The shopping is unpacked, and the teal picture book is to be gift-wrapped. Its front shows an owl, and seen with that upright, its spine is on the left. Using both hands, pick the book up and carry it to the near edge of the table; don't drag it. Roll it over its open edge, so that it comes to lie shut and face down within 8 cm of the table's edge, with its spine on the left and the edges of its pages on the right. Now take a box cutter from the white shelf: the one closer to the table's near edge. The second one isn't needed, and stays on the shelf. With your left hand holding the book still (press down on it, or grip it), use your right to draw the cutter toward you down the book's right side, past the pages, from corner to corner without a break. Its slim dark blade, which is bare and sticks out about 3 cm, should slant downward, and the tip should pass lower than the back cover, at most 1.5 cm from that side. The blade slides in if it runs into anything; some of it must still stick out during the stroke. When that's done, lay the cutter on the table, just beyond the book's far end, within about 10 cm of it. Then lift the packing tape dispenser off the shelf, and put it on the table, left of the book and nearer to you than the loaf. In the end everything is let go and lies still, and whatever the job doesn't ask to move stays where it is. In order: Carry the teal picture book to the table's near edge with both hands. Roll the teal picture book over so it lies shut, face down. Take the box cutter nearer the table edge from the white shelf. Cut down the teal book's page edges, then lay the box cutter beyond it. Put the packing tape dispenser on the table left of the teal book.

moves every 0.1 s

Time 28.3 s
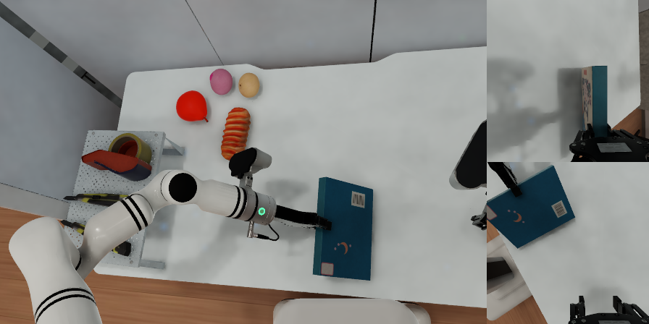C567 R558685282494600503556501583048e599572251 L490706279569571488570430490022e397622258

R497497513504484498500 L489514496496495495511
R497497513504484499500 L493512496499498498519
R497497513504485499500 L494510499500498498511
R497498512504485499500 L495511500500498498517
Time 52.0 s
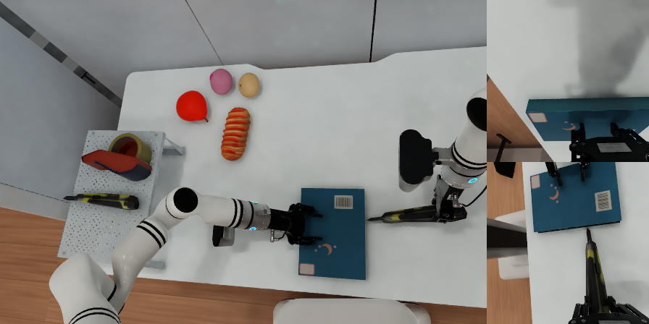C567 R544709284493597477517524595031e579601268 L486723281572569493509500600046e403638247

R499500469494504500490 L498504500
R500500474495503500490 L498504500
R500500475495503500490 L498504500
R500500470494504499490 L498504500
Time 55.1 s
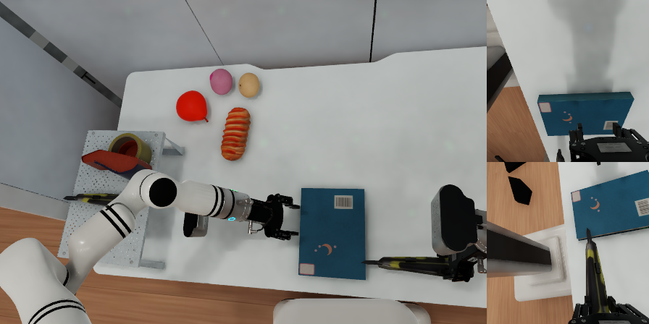C567 R541704261473594480518525595031e601593254 L474708284558581494511500599054e392621252

R486506533509499506490 L473474513504503513500
R491505520506499504490 L481483509503502509500
R491505518505499503490 L482483509503503508505
R488506526507499504490 L476480509502502510505
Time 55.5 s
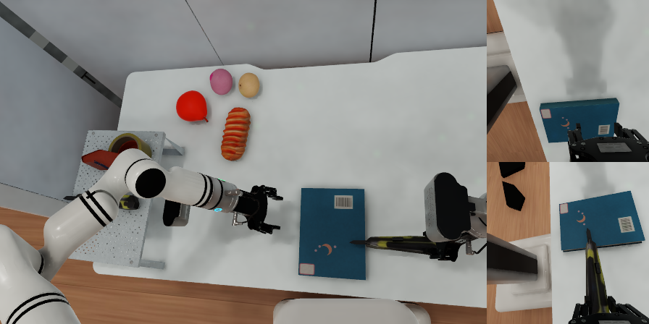C567 R537705271467594489515517597031e600596254 L465700287546589495514499599058e390610256

R486506532509499506490 L472476513504502513500
R491505519506499504490 L482484510503502508500
R491505518505500503490 L482484510503503508500
R488506526507499504490 L476482510502501510500
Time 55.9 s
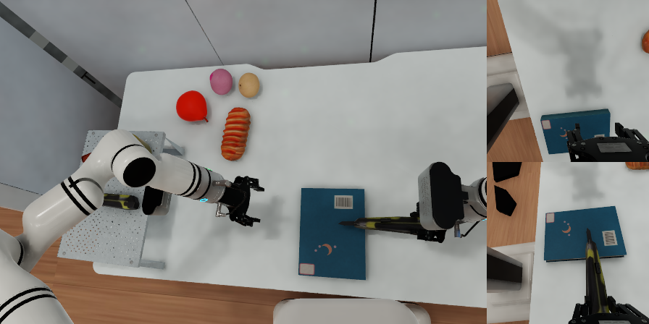C567 R532707281461592498512507599031e599600254 L456693291533594497517497599060e390601259

R485506532509499506490 L472477514503502512500
R490505518505500504490 L481485510502502508500
R490506517504500503490 L482486511502502508500
R486507524506499504490 L475484512502501510500
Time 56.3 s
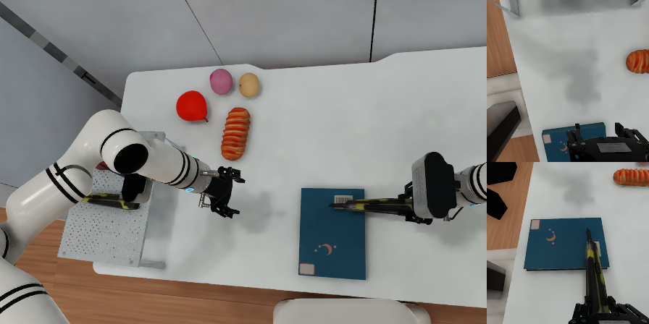C567 R528709290456590506510498599031e598605255 L447687295520598498520497598060e392594261

R483507529507499505490 L471480516503501511500
R488506516503500503490 L480486511502501507500
R487507517502500502490 L479487511502502508500
R484509522504499503490 L473486512502502510500
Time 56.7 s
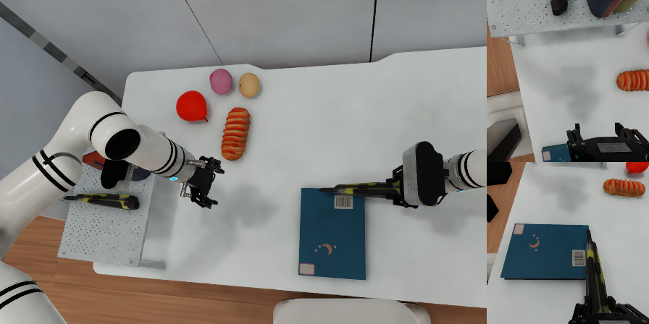C567 R523711300452587511509492599031e594611256 L437681299508600501522498597060e393588262

R479509527505499504490 L469483516503502511500e504491502
R485507515502500502490 L480488510502501507500e502496501
R485509513501500502490 L479490508502500507500
R482512518502499502490 L471489510502501510500
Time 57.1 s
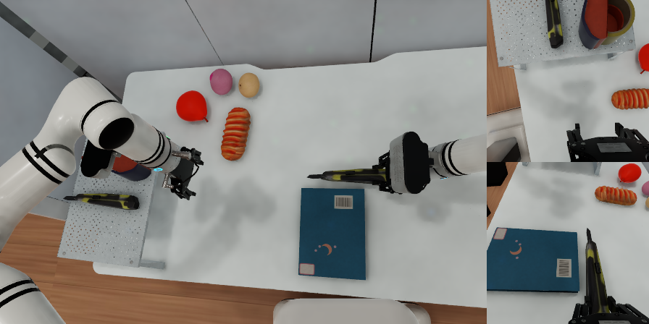C567 R518714308449585515509487599031e588617258 L427677303495600503524498597060e394585263

R479515520502500502490 L465487513503502512500
R482510510 L480491509502501507500
R484513507 L478492507502501506500
R484519510501499501490 L470492507502501509500
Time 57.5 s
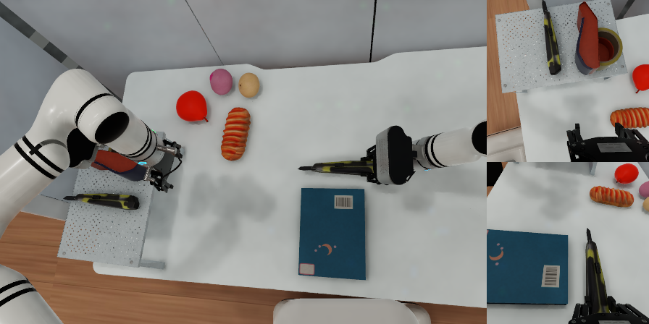C567 R512719315448584517509485598031e579623260 L416673306483598506527498596060e394583263

R480523510 L463490508502501511500
R484516502 L478493506502501507500
R489508497 L477495505502501507500
R496505498 L469497503502502509500
